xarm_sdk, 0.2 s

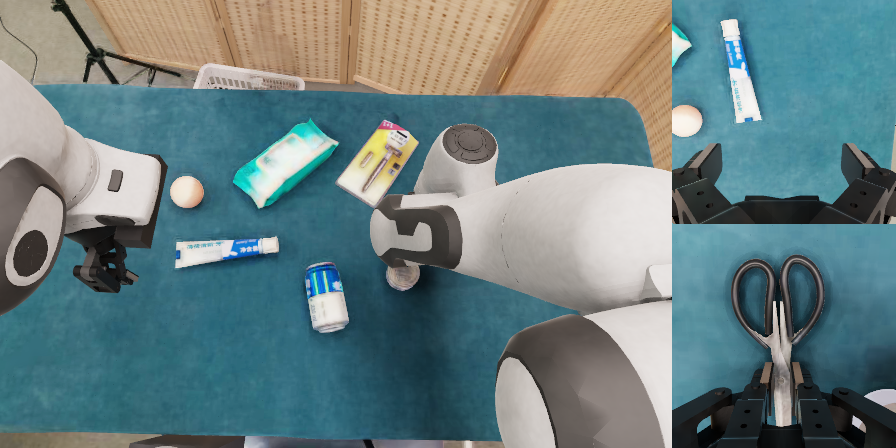R 492 -161 22, 0 0 -100, -99 -11 0, 12. L 334 254 299, 0 -1 -100, -100 -3 0, 85. Camera 173 -10 854, 36 2 -93, 9 -100 1
right.set_servo_cartesian([492.1, -161.0, 22.0, 179.9, -0.2, -83.5])
right.set_gripper_position(119)
left.set_servo_cartesian([333.7, 253.6, 299.4, -179.8, -0.6, -88.1])
left.set_gripper_position(849)

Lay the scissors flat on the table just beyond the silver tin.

right.set_servo_cartesian([492.4, -160.8, 21.9, 180.0, -0.1, -83.6])
right.set_gripper_position(2)
